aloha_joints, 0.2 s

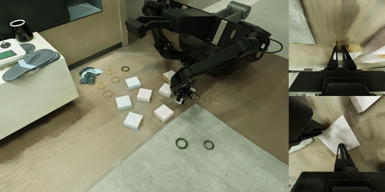R joints 61 163 -90 -60 -56 41, 17 112 49, 15 9 -98, -46 -87 -15, 0. L joints -29 125 -49 -38 19 -28, 79 150 29, -33 -7 -94, 19 -98 1, 14. Camera 862 617 948, -45 -52 -73, -76 65 0
[-0.513, 2.174, -0.851, -0.655, 0.324, -0.492, 0.14, 1.069, 2.852, -1.572, -1.040, -0.969, 0.714, 0.00]

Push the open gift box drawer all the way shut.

[-0.520, 2.183, -0.839, -0.661, 0.331, -0.505, 0.13, 1.050, 2.861, -1.581, -1.036, -0.952, 0.709, 0.00]
